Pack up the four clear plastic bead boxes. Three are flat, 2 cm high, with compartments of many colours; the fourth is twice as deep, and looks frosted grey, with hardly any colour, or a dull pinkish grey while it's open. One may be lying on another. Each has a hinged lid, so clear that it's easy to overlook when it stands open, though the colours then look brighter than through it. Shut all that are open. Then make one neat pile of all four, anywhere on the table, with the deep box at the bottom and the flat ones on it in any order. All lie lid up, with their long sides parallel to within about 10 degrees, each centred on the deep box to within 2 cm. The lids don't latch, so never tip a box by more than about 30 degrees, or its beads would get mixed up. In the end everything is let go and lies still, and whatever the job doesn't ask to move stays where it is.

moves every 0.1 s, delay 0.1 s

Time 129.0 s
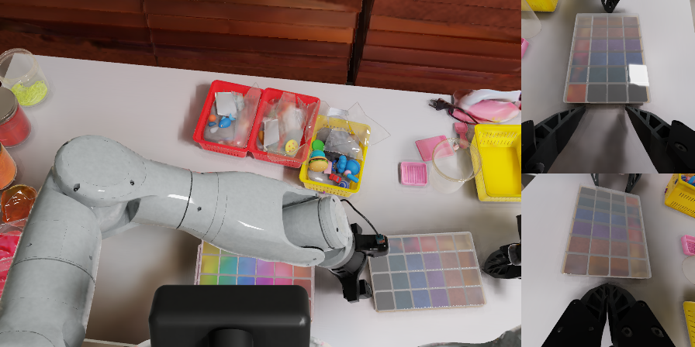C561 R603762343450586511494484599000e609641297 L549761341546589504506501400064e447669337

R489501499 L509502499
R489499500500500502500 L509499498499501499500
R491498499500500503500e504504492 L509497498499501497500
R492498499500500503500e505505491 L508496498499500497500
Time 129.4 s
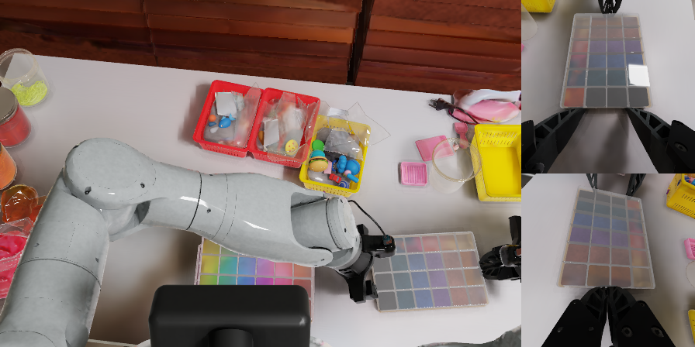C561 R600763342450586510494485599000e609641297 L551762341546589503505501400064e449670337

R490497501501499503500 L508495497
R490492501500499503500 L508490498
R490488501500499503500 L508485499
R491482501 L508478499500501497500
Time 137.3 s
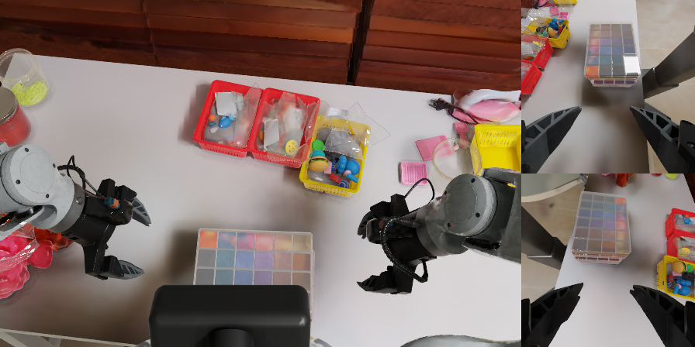C561 R541729336451587507504494600077e605616286 L454728340551586498496500400078e373649282

done
